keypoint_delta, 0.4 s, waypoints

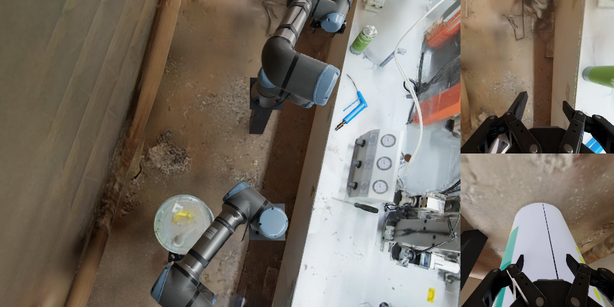R -253 1807 -170, 6 75 66, -99 -4 14, 88. L 426 1297 818, 0 100 0, 97 0 -24, 87. Camera 1435, 0 98 20, 100 0 0

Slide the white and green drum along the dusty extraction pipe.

R510497514499497505498499499 L500500500504500499496500501
